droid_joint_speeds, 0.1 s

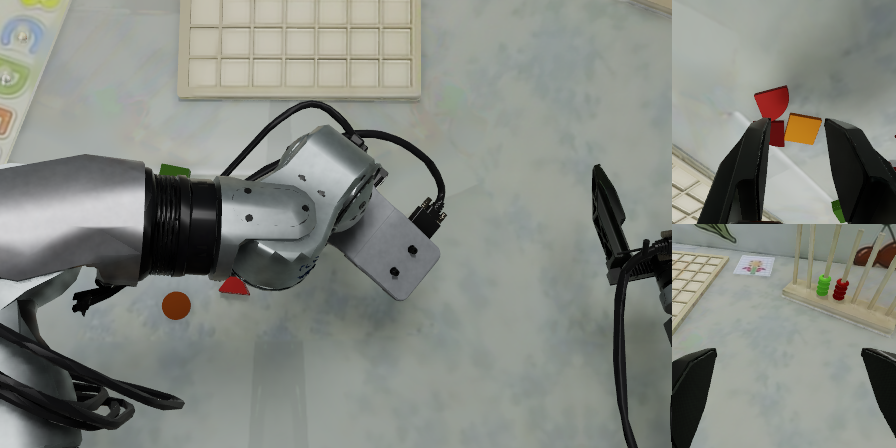R joints 5 -16 -24 -34 17 34 30, 275 -232 110, 93 19 -32, 20 -98 -1, 82. L joints -96 32 -95 -10 -12 49 -62, 242 18 44, 0 1 -100, -78 62 1, 31. Camera 151 5 686, 13 1 -99, 3 -100 0

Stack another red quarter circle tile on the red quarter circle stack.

[0.00, 0.00, 0.00, 0.00, 0.00, 0.00, 0.00, 0.00, 0.05, -0.20, 0.18, 0.22, -0.14, 0.46, 0.04, 0.64]
